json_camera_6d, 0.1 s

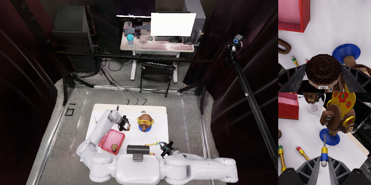R 180 427 1298, -49 -26 84, 61 -78 12, 11. L -95 312 1386, 47 57 68, 23 -82 53, 58. Camera 1518, -1 -54 -84
{"right": {"position": [0.180, 0.427, 1.298], "rotation": [-0.623, -0.570, -0.536, 0.613, -0.781, 0.118], "gripper": 0.011}, "left": {"position": [-0.095, 0.312, 1.386], "rotation": [-0.853, 0.092, 0.514, 0.228, -0.820, 0.525], "gripper": 0.058}}

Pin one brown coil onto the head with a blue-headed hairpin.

{"right": {"position": [0.179, 0.417, 1.294], "rotation": [-0.639, -0.550, -0.538, 0.595, -0.796, 0.107], "gripper": 0.000}, "left": {"position": [-0.089, 0.306, 1.389], "rotation": [-0.852, 0.097, 0.514, 0.224, -0.821, 0.526], "gripper": 0.016}}
